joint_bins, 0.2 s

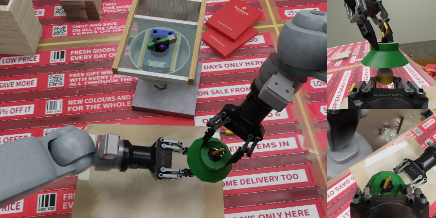R joints 68 46 -107 95 47 26 -66, 410 -113 157, -22 46 -86, 65 73 22, 58. L joints -27 -51 90 -90 -66 -26 32, 423 -100 83, -9 -96 -27, -97 14 -17, 36. Camera 126 24 840, 51 -6 -86, -11 -99 0

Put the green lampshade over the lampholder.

127 129 128 127 127 128 129 107 128 128 128 128 128 128 128 51
